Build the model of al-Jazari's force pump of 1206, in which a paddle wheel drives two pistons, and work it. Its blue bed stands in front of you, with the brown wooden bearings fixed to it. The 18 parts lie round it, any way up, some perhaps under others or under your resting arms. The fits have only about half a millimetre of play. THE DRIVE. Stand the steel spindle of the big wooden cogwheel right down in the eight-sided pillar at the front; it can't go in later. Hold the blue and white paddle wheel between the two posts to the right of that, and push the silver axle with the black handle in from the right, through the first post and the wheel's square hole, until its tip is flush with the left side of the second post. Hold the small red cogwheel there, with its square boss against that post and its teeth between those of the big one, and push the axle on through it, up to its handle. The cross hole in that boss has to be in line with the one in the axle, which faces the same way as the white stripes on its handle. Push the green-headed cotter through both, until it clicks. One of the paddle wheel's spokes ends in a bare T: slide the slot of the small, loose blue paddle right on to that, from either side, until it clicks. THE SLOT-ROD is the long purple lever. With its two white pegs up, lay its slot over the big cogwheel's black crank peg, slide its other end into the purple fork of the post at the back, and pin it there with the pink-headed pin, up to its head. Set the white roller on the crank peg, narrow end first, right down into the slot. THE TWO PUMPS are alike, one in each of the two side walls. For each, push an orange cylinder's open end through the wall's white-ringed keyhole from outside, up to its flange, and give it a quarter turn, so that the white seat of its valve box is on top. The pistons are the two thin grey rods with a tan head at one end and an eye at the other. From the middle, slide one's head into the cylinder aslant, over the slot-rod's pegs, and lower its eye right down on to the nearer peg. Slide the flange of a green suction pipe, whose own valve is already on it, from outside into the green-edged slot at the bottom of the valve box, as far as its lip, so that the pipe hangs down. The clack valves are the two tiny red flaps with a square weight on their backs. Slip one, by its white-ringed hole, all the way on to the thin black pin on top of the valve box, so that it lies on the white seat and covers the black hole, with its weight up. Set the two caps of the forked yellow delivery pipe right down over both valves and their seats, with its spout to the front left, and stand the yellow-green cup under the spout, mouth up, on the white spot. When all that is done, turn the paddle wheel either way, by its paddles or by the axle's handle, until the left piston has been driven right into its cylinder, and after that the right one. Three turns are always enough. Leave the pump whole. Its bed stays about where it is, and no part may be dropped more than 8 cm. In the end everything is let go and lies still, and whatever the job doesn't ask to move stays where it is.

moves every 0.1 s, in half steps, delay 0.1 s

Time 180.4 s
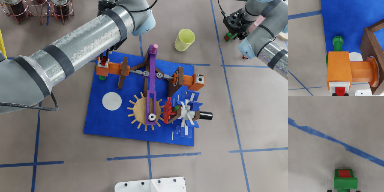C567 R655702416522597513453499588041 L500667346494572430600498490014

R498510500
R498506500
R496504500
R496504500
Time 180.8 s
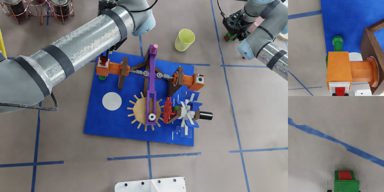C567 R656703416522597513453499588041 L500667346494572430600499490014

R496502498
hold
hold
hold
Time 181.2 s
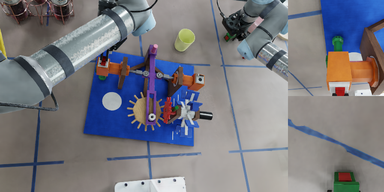C567 R655704416522597513453499588041 L500667346494572430600499490014

hold
hold
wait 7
R500500502500500500460 L500500500498500500520
R500500502500500500460 L500500500498500500520
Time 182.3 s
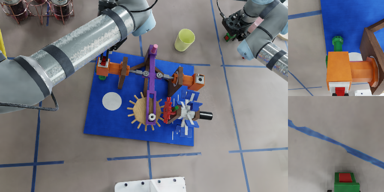C567 R655704416522597513453499588041 L500667346494572430600499490014

R500500502500500500460 L500500500498500500520
L500500500500500500520
R498498502500500500474 L500490510500500500515
R498498502500500500480 L498482518
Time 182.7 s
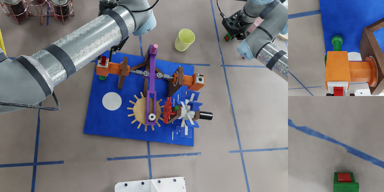C567 R655704416522597512453500588020 L501667345494571430600498490034

R500486502500500500480 L499466534
R500474500500500500480 L499450548
R498444496498502498490 L493442544
R494420492496504496490 L485438536
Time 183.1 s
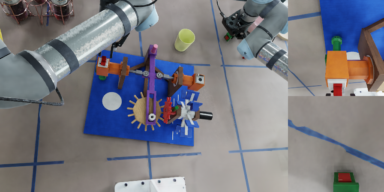C567 R655703416522597513452499588020 L501664348494571430600498490034

R475392465484512488490 L462416513
R453372441472520479490 L442394495
R432370411461530469490 L409374472
R414372390453536463490 L377362454
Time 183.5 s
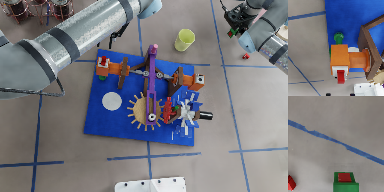C567 R651690412529596504458509590020 L497652350494571430599498490034

R416392388453538465490 L351374441
R418414388457538467490 L331390435
R422432390462564477490 L325424438502496508500
R426444390468592483490 L325452446504494514500
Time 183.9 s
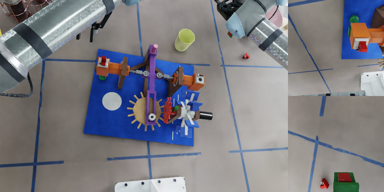C567 R642677400540589480476531592020 L480638344494571430600499490034

R424452388472628485490 L313492458513488538500
R422456386476654486490 L303522468523480558500
R426460390474674483490 L296560486538472579500
R426466392472684483490 L296590504550464593500
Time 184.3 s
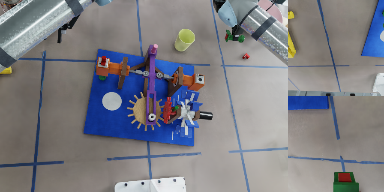C567 R634672387530584455519541589020 L461637339487573433599512495034

R428472397464686489490 L309618526564456599500
R430478401460688495490 L325640544576452600500
R432482403454684519490 L351656563580452592500
R434484405451680541490 L372664577584452582500
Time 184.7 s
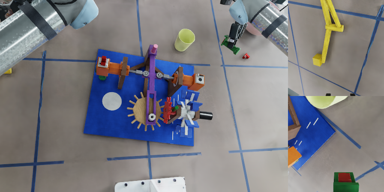C567 R625669374489576436576548544020 L438649342466578447586549518034

R438488405463660569490 L400658580573462563500
R444490405478644588490 L422650578559468547500
R450498405522602594490 L443638569539480529500
R458504403562570593490 L457630559524488516500
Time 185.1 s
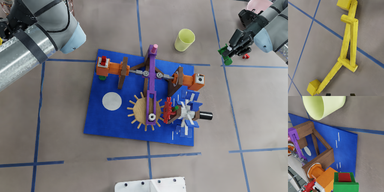C567 R616668361432556452570569481020 L426668351450580465564561547034

R468514407606532576490 L467608541514494510500
R474522409641508559490 L475586526506496504500
R480532416663490537490 L488556516
R482542418680478524490 L492534508
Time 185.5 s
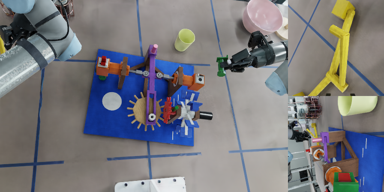C567 R611670349408537487536593505020 L421683357448579469559560555034

R486552422694470512490 L494518504
R488562424704464502490 L496508500
R491568430704462496490 L496504500
R495574436704462492490
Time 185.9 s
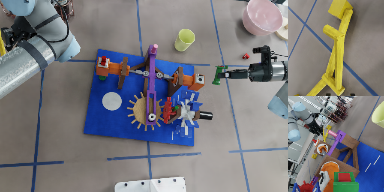C567 R609675342406535501528574561020 L421685357448579469558560555034

R497574446686464492490
R499572456666468491490
R495580468630472497490
R490586478592476502490
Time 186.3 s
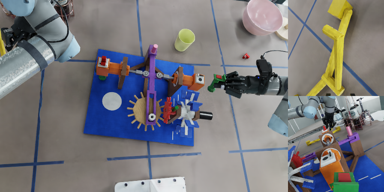C567 R608681338406533510521530593020 L421685357448579469558560555034

R472586493558480505490
R454578505530482511490
R446556509514488508490
R446536509506492508490
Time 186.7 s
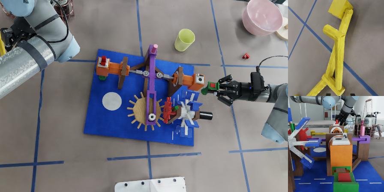C567 R606691337405528511512500599020 L421685357448579469558560555034

R460522505502494504490
R474512501
R486506500
R494504498
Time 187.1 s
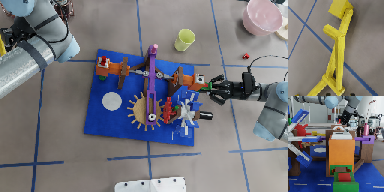C567 R600694338404525509509498600020 L421685357448579469558560555034

R498502496
hold
hold
hold
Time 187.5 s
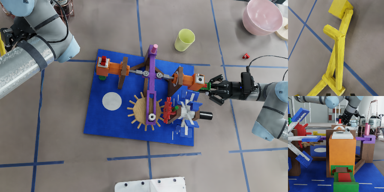C567 R600694338404525508508499600020 L421685357448579469558560555034

hold
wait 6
R494502502500502502490
R488502502500502504490
R484502502
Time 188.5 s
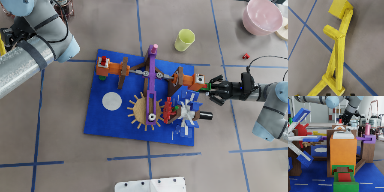C567 R600694337404525509509499600020 L421685357448579469558560555034

R482502502
R482502502
R482502502
R486502502
